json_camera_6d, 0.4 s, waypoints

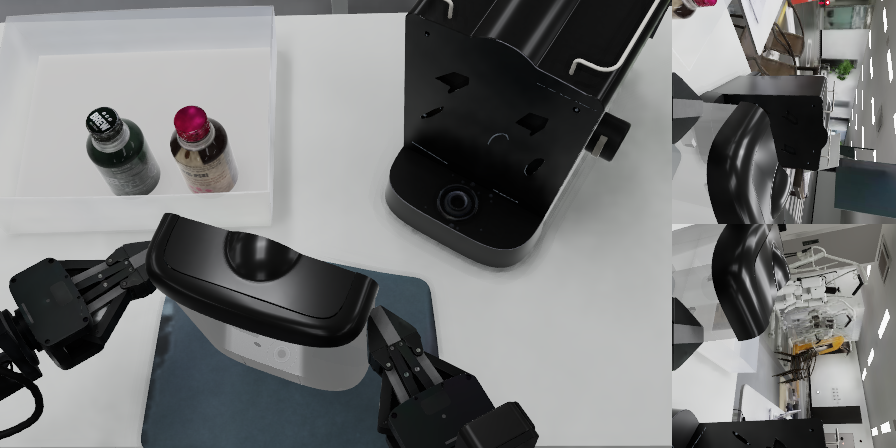R 39 89 675, -46 -75 47, 89 -39 24, 0. L -163 31 713, 82 -48 32, 58 69 -43, 0. Camera 843, -4 -42 -90
{"right": {"position": [0.039, 0.089, 0.675], "rotation": [-0.001, -0.531, -0.847, 0.890, -0.387, 0.242], "gripper": 0.000}, "left": {"position": [-0.163, 0.031, 0.713], "rotation": [0.012, -0.533, -0.846, 0.577, 0.695, -0.429], "gripper": 0.000}}

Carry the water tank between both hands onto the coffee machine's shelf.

{"right": {"position": [0.051, 0.064, 0.647], "rotation": [0.017, -0.525, -0.851, 0.894, -0.373, 0.248], "gripper": 0.000}, "left": {"position": [-0.126, 0.006, 0.684], "rotation": [-0.006, -0.525, -0.851, 0.509, 0.731, -0.455], "gripper": 0.000}}
